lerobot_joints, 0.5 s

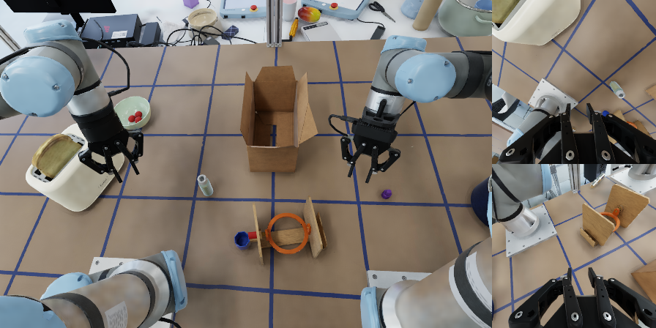R joints 88 -83 114 -90 -83 -157, 339 -223 123, -52 14 -84, 42 90 -11, 39. L joints -71 -73 -120 -98 92 -21, 284 342 223, -35 -8 -93, 61 -78 -17, 36. Camera 1 -2 775, 49 10 -87, 6 -100 -8
{"right_j1.pos": 88.1, "right_j2.pos": -83.2, "right_j3.pos": 114.3, "right_j4.pos": -89.8, "right_j5.pos": -83.2, "right_j6.pos": -156.9, "right_grip.pos": 45, "left_j1.pos": -71.0, "left_j2.pos": -73.0, "left_j3.pos": -119.7, "left_j4.pos": -97.7, "left_j5.pos": 92.3, "left_j6.pos": -20.9, "left_grip.pos": 41}

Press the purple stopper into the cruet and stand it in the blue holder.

{"right_j1.pos": 86.4, "right_j2.pos": -77.7, "right_j3.pos": 111.6, "right_j4.pos": -88.3, "right_j5.pos": -87.0, "right_j6.pos": -166.3, "right_grip.pos": 45, "left_j1.pos": -67.6, "left_j2.pos": -72.4, "left_j3.pos": -118.2, "left_j4.pos": -96.6, "left_j5.pos": 94.4, "left_j6.pos": -8.4, "left_grip.pos": 41}
